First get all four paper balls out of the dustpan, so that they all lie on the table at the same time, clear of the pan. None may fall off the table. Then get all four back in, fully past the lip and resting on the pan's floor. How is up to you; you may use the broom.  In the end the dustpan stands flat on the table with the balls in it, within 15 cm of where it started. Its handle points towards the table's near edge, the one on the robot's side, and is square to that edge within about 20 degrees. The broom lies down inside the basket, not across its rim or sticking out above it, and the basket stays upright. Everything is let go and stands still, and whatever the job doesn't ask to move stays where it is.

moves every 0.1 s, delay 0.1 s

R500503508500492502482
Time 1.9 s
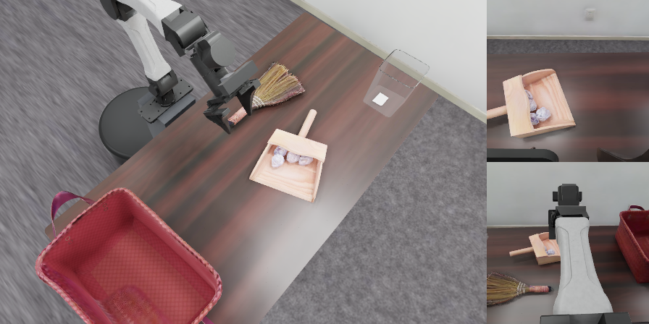C563 R500687371555566449432501427073

R500507517500484505482
R500510525499477507493
R498515530500473509507
R495520534500472511500
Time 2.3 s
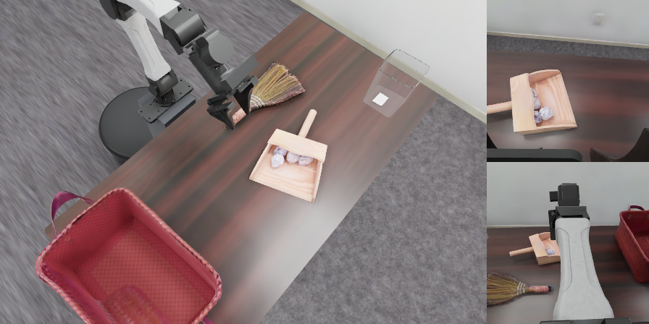C563 R500685373560564453440497420057

R494526537501471513500
R493531538502471514500
R492535537502471515500
R493539535503472516500
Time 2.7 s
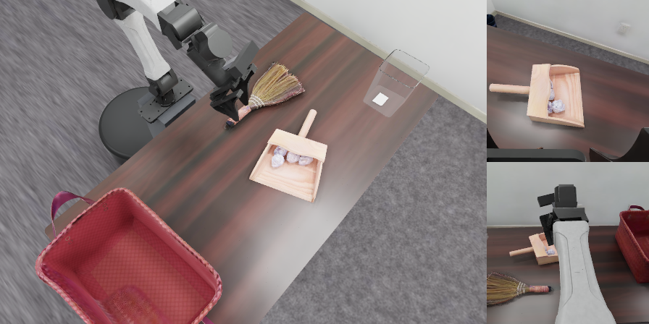C563 R501686380567566466462490408056

R493541535503472517500
R494542534504472517500
R493545533504472519500
R493548532505472520500
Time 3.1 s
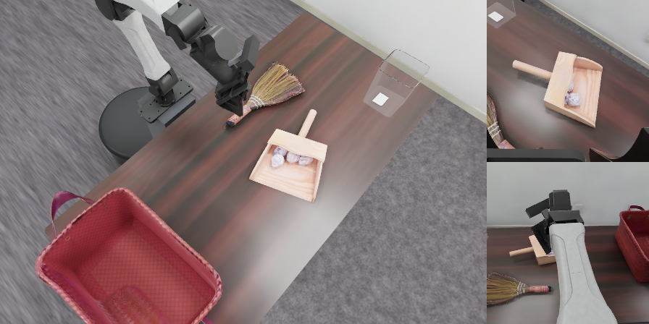C563 R502691388567572482491484402056

R492549533505472520500
R490547533505472519500
R489542533504472518500
R489539533504472518500
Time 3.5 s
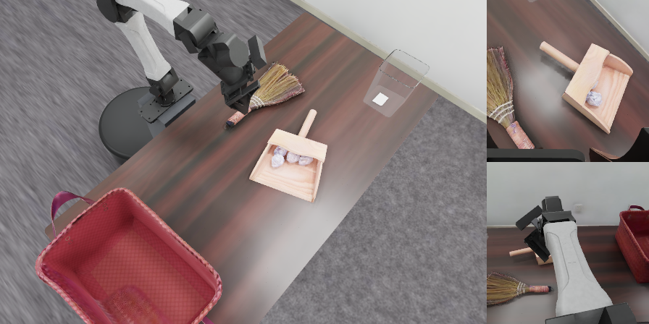C563 R503698394561579497517482403056

R489538533503472518500
R489538532503472518500
R488536531503473517500
R491534529502474516500
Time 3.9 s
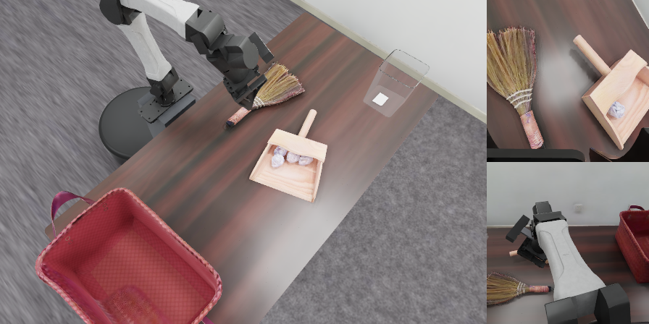C563 R504704402552585509543483411056

R493532527501475514500
R499533524499478511500
R504534520498482508500
R500540519499489509500
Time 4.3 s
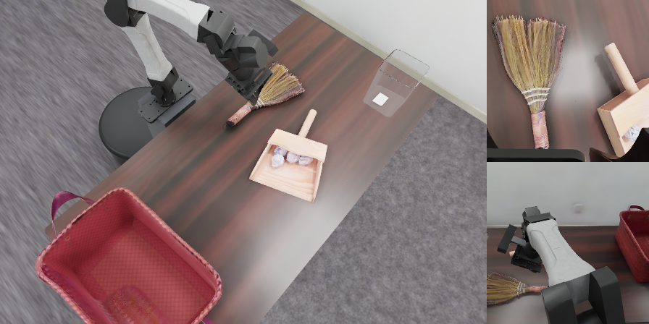C563 R506708407545588516561484422056

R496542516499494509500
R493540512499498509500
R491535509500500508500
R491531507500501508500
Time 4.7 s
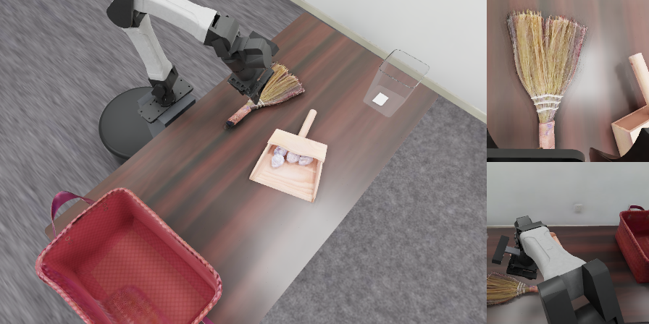C563 R507715413541589520568485428056

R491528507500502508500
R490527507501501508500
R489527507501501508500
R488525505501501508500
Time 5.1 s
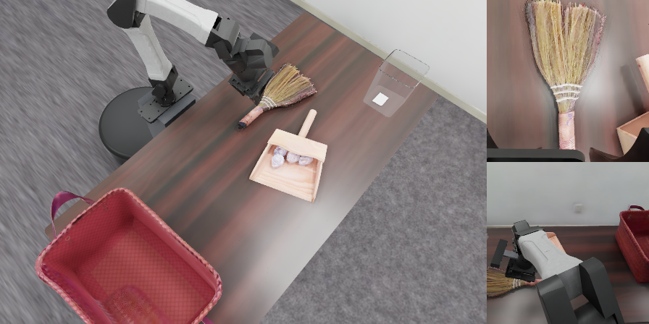C563 R508718415540589520568485428056

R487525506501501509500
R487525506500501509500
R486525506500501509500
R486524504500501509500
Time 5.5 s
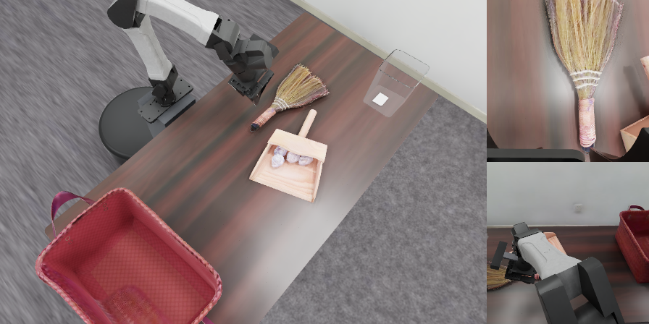C563 R508720416540590520568486428056

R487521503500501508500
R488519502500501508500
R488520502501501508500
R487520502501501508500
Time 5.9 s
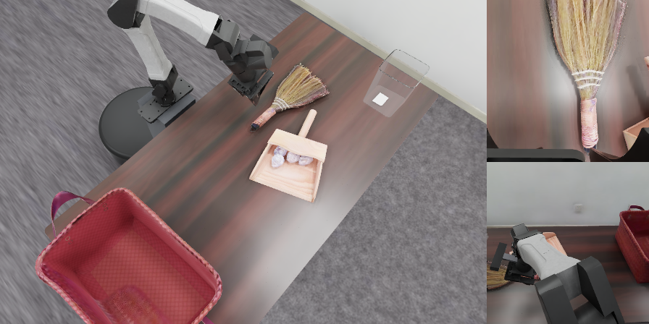C563 R507720416539590520568486428056

R487520502501501508500
R487519502500501508500
R487520502500501508500
R487520502500501508500
R487519502501501508500
R487519502501501508500
R487519502501501508500
R487519502500501508500
R500500500500500500500
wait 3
R502502499500499505500
R504503499500499510500
R510504498500498511500
R509509500500497513500
R510511500499496512500
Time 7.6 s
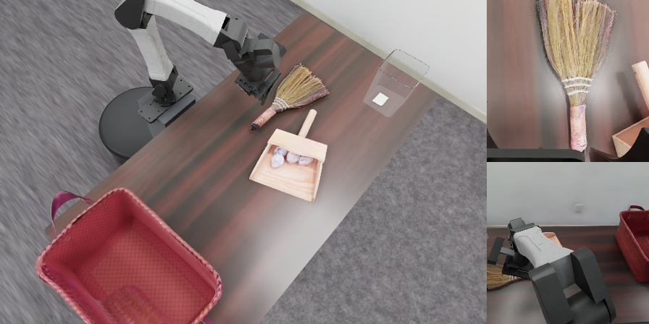C563 R514718415538590520568487428056

R513509499498495509500
R516512498498495507500
R516516498498495506500
R508527500499497508500
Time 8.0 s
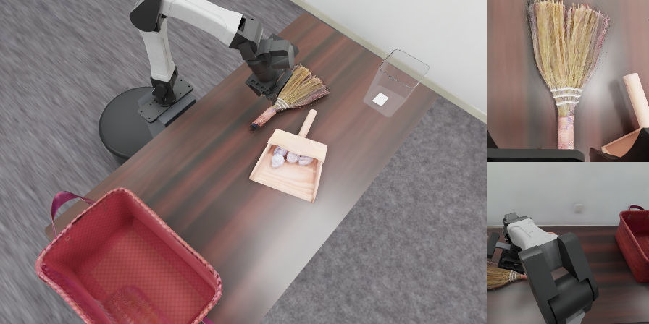C563 R522718414536591521571488430056

R501533501499499509500
R498530501499500507500
R495528502500500507500
R491528503500501508500
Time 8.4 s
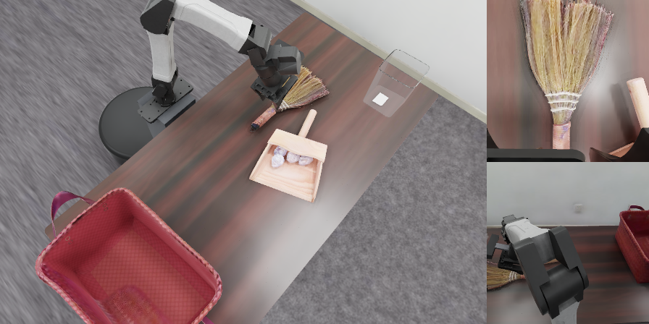C563 R524723414533592521572490431056

R488528503501501509500
R492519503501501506500
R497508502501500502500
R497507502
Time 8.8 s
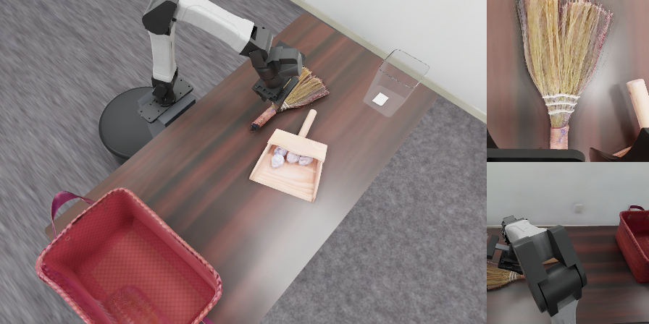C563 R525724414533592521572490431056

R496508502
R496508502500500503500
R495508502500500503500
R495508502500500503500
R495508502500500503500
R495508502500500503500
R495508502500500503500
R495508502500500503500
R495508502500500503500
R495508501501501503500
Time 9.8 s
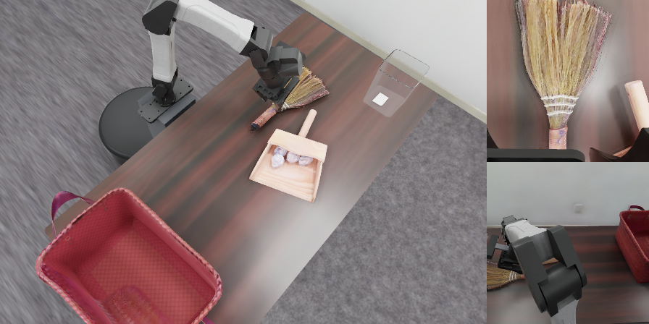C563 R525724414534592521572489431056

R495508501501501503500
R496506501
R497506500
R497506500
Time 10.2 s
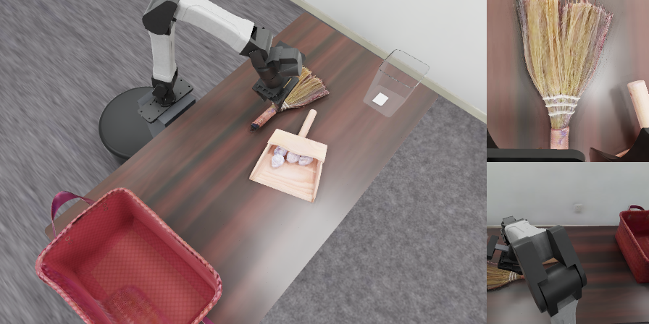C563 R525724414533592521571490431056

R497506500
R497506500
R497506500
R497505500
R497504500
R498502500
hold
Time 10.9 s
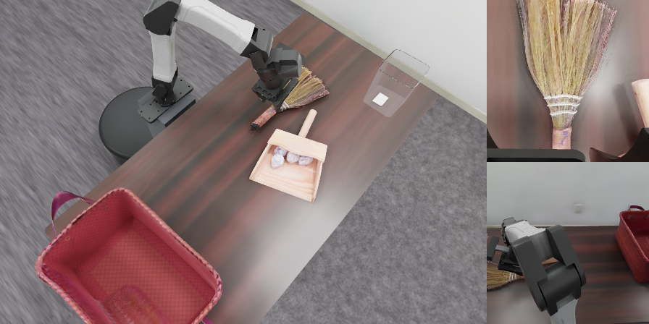C563 R524726414532592521571491431056

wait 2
R504513501
R508525502499500498500
R507533504499500499500
R506534506
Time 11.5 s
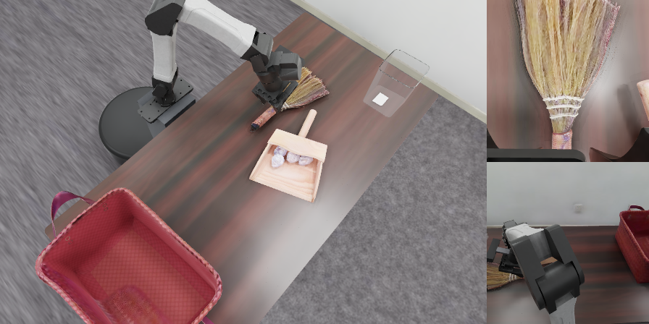C563 R524733415531593522572493431056

R507526505500500499500
R508521504500500499500
R507515502
R504511503
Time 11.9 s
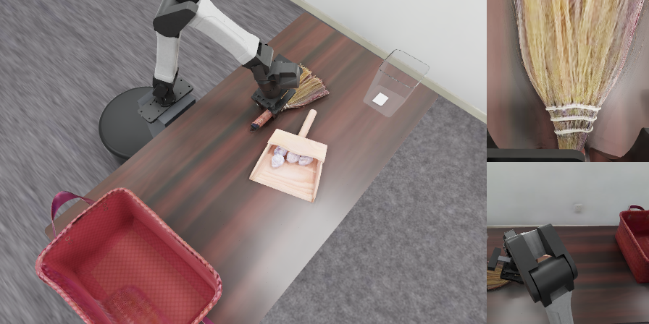C563 R524740417529593522572494430056

R504511503499499499460
R504511503499498499460
R508510499498498497460
R515509492497498494478
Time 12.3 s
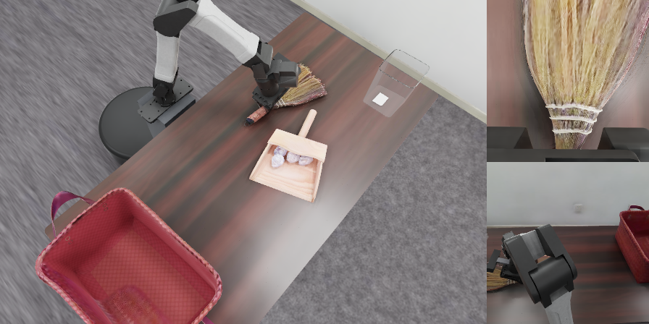C563 R521740420525594524571500430016

R515508491496498494484
R515509492496498494484
R515509492496498494484
R516494493499498491490
R517480495502497489490
R517466498505496487490
R518452500507496484490
R518439500508496482490
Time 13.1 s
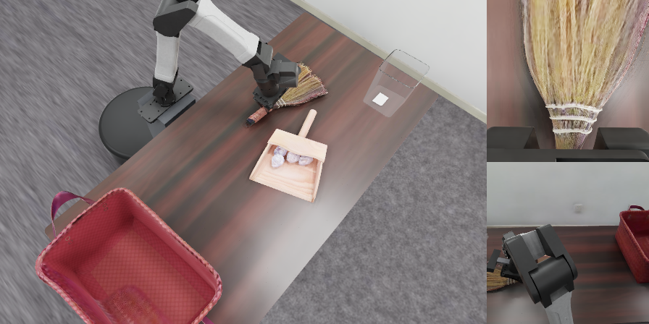C563 R522739419527593526572499430016

R518429501508495481490
R516428499508496481490
R511431498508498483490
R502439495508502486490
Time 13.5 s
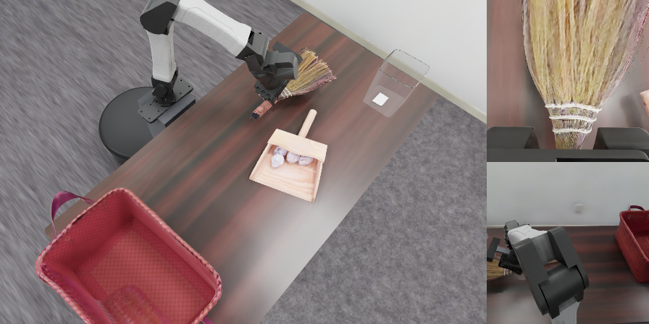C563 R525724418540587531571493430016

R497443492507506488490
R488453487506510490490
R482460483505513492490
R477467478504515493490
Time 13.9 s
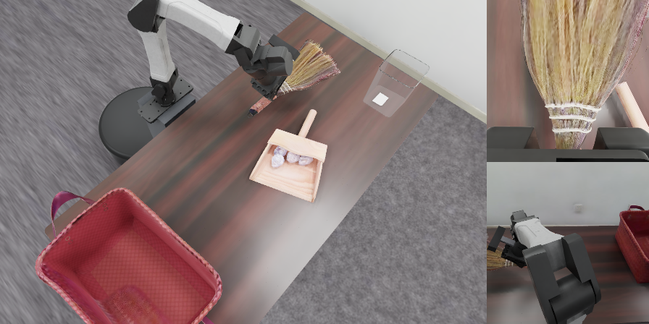C563 R523714412548583529563490423015

R471476476503517495490
R468481475502518497490
R468482474501518497490
R471478471500518496490
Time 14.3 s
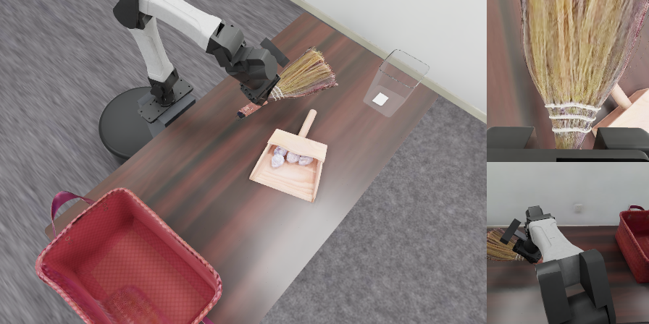C563 R515710404555581521549489414015

R471477469499519495490
R472476470499519495490
R471477471499519495490
R472476472499519495490
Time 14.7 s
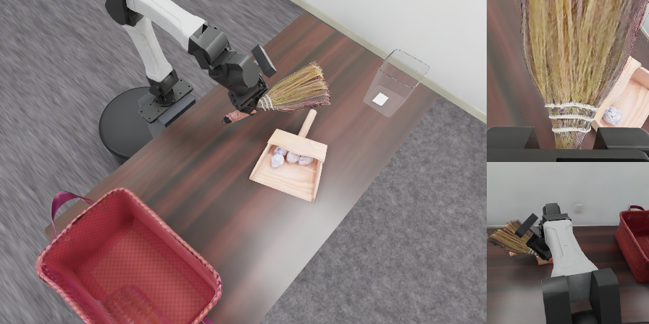C563 R508706393560579509530487406015

R473475471498519495490
R474472471498518494490
R476468470497518493490
R477463469495517492490
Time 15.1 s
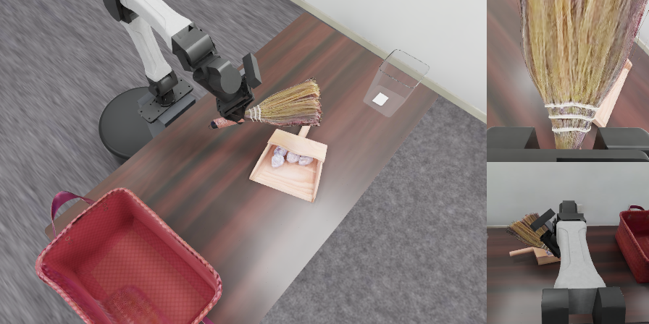C563 R498702382563578494508487401015

R480458469494517491490
R480456467493518491490
R478458466493518491490
R477462465494519492490
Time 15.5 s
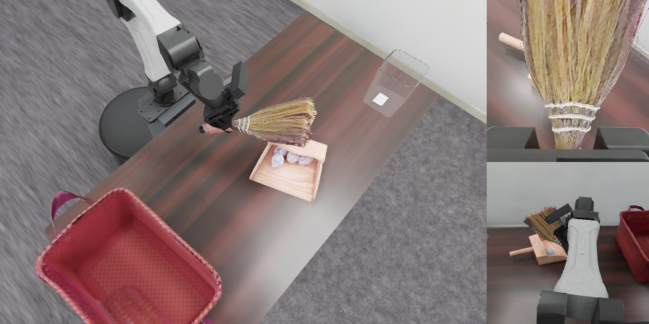C563 R492697373564575483491486401015

R476465464495519493490
R479467461495519493490
R480470459495519494490
R480472458495518494490
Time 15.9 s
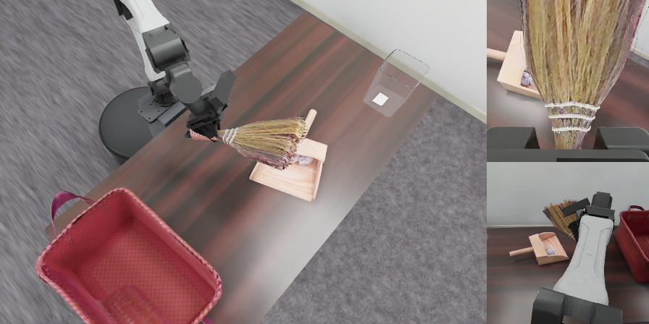C563 R484692363561573469470485406015

R480471456494518494490
R479466455492519493490
R478462455491519493490
R478462457491519493490
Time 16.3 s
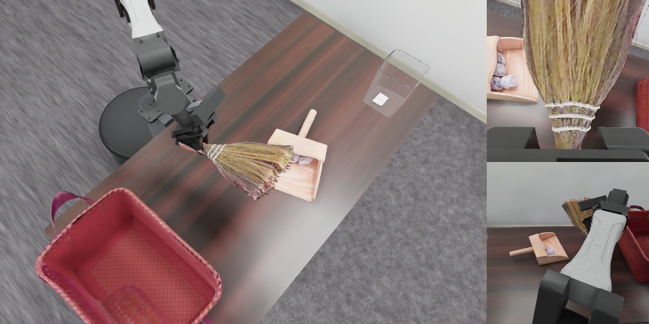C563 R476690351555572457450487414015

R478463459491517494490
R485469470492512495490
R487469473492510496490
R488469476492509496490
